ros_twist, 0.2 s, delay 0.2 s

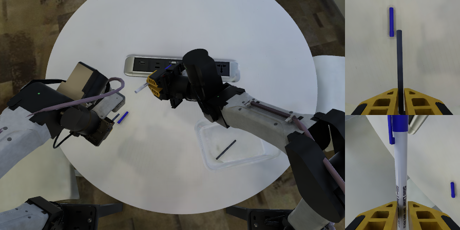R 365 65 114, 33 83 -46, -59 -20 -78, 8. L 231 188 112, 11 -8 -99, -54 -84 1, 4. Camera 71 -8 725, 31 2 -95, 3 -100 -1

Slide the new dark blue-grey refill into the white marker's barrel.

right_twist: {linear: {x: -0.002, y: 0.000, z: -0.003}, angular: {x: 0.00, y: 0.00, z: 0.00}}
right_gripper: {position: 0.000}
left_twist: {linear: {x: 0.008, y: -0.040, z: 0.074}, angular: {x: 0.11, y: 0.17, z: -0.08}}
left_gripper: {position: 0.000}
